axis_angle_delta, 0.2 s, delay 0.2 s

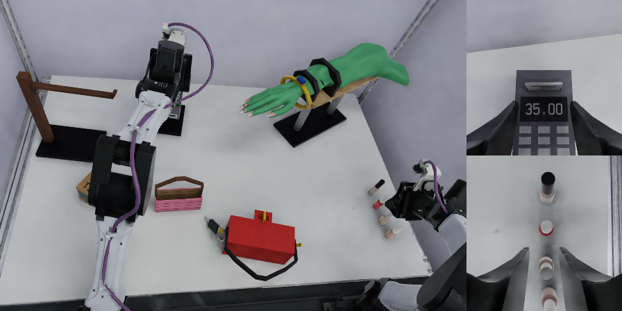R 269 -458 91, 78 0 -62, 0 -100 0, 32. L 633 167 182, 91 -12 -39, -13 -99 0, 56. Camera -118 200 859, 56 -21 -80, -11 -98 18

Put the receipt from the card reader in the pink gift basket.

right position: 0.0 0.0 0.0; rotation: -0.70 -0.71 0.07 0.2; gripper: 3.2
left position: 0.5 0.0 0.0; rotation: -0.25 -0.97 0.02 0.3; gripper: 5.7
